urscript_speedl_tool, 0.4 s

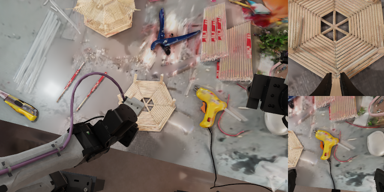R 278 523 177, 2 89 45, 98 6 -17, 87. L -42 777 170, 36 83 43, 81 -5 -58, 9. Camera 835, 0 95 31, 100 0 0

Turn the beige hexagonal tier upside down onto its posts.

speedl(in_tool([0.024, -0.099, -0.014, 0.44, -0.01, 0.51]), a=5) # right
rq_move(43) # right
speedl(in_tool([0.045, 0.004, -0.069, -0.05, 0.05, -0.07]), a=5) # left
rq_move(255) # left
